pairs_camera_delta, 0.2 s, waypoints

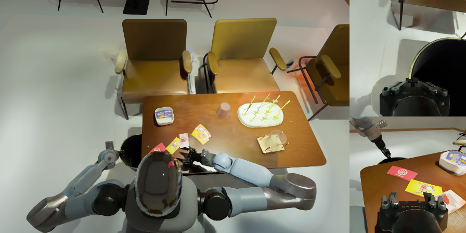R 25 232 1180, -77 -4 64, 40 -81 43, 67. L -372 250 1319, 0 8 100, 99 -14 1, 4. Camera 1778, 2 -50 -87

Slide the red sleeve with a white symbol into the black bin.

R: position x=-34 y=+29 z=-27 rotation rx=-0.9 ry=-3.2 rz=-2.2 grip=-1 | L: position x=+0 y=+0 z=+0 rotation rx=+0.1 ry=+0.0 rz=+0.0 grip=-4
